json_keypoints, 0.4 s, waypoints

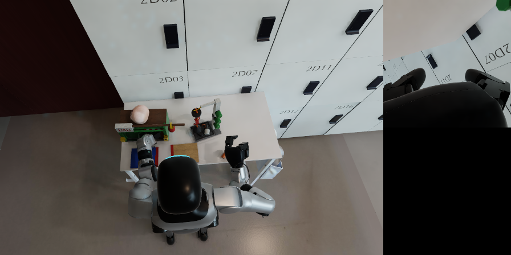R 275 -259 129, 76 -53 -39, 65 57 50, 57, tips -18 50 129, -19 117 126, -50 44 58. L 416 133 43, 70 -64 -33, 37 71 -59, 37, tips 11 60 124, 12 105 131, 46 41 54. Camera -126 -34 1085, 46 -1 -89, -7 -100 -2
{"right": {"points": [184.0, -195.9, 175.4, 249.7, -280.8, 109.5, 299.9, -237.4, 148.3], "thumb": [-17.9, 50.3, 128.8], "index": [-19.5, 116.7, 126.3], "middle": [-50.2, 44.1, 58.4]}, "left": {"points": [332.8, 209.6, 82.4, 426.9, 153.3, 25.9, 405.6, 112.6, 60.0], "thumb": [10.7, 60.2, 124.1], "index": [12.2, 105.4, 130.8], "middle": [46.0, 40.6, 54.3]}}

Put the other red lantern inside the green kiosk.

{"right": {"points": [184.1, -196.3, 175.4, 248.1, -282.8, 108.2, 301.9, -236.0, 149.9], "thumb": [-17.8, 50.6, 128.8], "index": [-19.4, 116.6, 126.3]}, "left": {"points": [290.9, 242.0, 94.7, 386.2, 187.5, 36.7, 361.9, 142.2, 74.1], "thumb": [10.5, 60.8, 124.0], "index": [12.2, 105.1, 130.7]}}
